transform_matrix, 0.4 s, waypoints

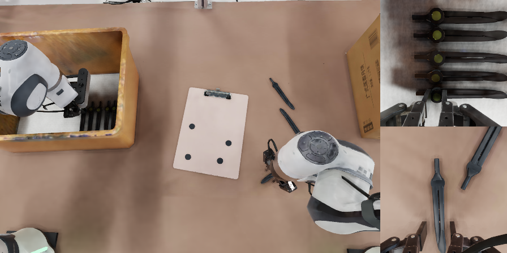R 267 -238 14, 0 0 -100, -86 -51 0, 38. L 480 434 27, 0 0 -100, -100 -6 0, 20. Camera 134 -24 853, 33 7 -94, 4 -100 -6
right matrix: 0.510 -0.860 -0.003 0.267 -0.860 -0.510 -0.001 -0.238 -0.001 0.003 -1.000 0.014; gripper: 0.038
left matrix: 0.064 -0.998 -0.003 0.480 -0.998 -0.064 0.000 0.434 0.000 0.003 -1.000 0.027; gripper: 0.020

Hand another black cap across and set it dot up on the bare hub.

right matrix: 0.512 -0.859 -0.002 0.267 -0.859 -0.512 -0.005 -0.240 0.003 0.004 -1.000 0.015
left matrix: 0.063 -0.998 -0.006 0.479 -0.998 -0.063 0.000 0.434 0.000 0.006 -1.000 0.029; gripper: 0.000
